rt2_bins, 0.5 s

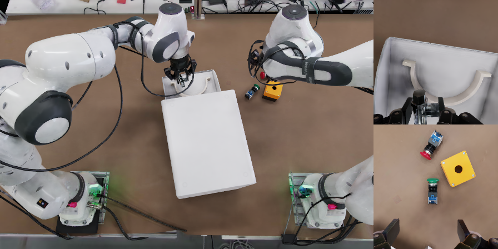R 465 -261 202, 0 0 -100, -70 -71 0, 84. L 456 72 188, -12 -6 -99, 34 -94 1, 37. Camera -43 38 1056, 32 2 -95, 0 -100 -2

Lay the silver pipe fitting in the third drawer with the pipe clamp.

0 128 128 128 128 128 128 0 134 117 105 128 128 142 254
